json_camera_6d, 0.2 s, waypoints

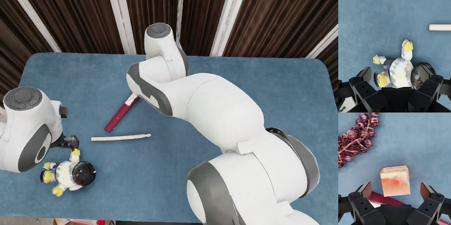R -37 -106 917, -2 38 93, -19 91 -37, 85. L -376 123 745, -22 47 85, 97 4 23, 85. Camera 879, 1 -38 -92
{"right": {"position": [-0.037, -0.106, 0.917], "rotation": [0.982, 0.184, -0.051, -0.189, 0.908, -0.373], "gripper": 0.085}, "left": {"position": [-0.376, 0.123, 0.745], "rotation": [-0.075, -0.881, 0.467, 0.973, 0.037, 0.226], "gripper": 0.085}}

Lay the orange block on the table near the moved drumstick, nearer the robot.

{"right": {"position": [-0.037, -0.106, 0.917], "rotation": [0.981, 0.184, -0.065, -0.195, 0.907, -0.373], "gripper": 0.085}, "left": {"position": [-0.376, 0.123, 0.746], "rotation": [-0.080, -0.881, 0.467, 0.973, 0.032, 0.228], "gripper": 0.085}}
